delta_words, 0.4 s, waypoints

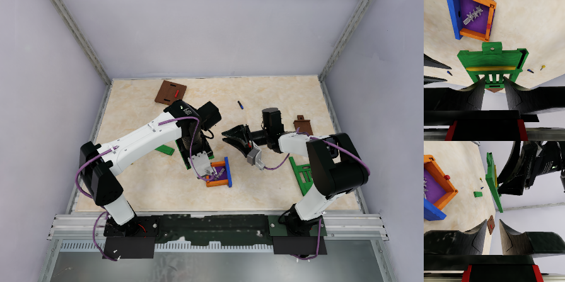R 32 709 404, -98 8 -17, -12 -96 24, 29. L -87 696 359, 3 100 3, -92 4 -40, 44. Camera 862, -2 88 48, 100 3 0

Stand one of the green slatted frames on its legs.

R left 24 up 1 away 9 tipaway 11 ccw 6 tipleft 6 open 1 L right 10 down 5 away 1 tipnear 1 cw 9 tipleft 2 close 12
